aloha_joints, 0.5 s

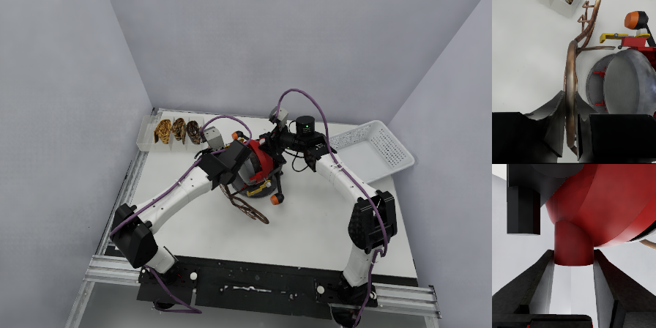R joints 27 109 92 -8 -31 -14, 452 15 230, 45 81 -37, -87 48 -1, 42. L joints -38 87 79 -52 -48 -59, 341 180 223, 71 39 -58, 54 -84 10, 12. Camera -130 46 985, 53 3 -84, 9 -100 2
[-0.655, 1.521, 1.381, -0.905, -0.834, -1.031, 0.13, 0.472, 1.910, 1.606, -0.132, -0.545, -0.251, 0.46]

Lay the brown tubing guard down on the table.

[-0.654, 1.527, 1.406, -0.890, -0.833, -1.028, 0.00, 0.472, 1.910, 1.606, -0.132, -0.545, -0.250, 0.30]
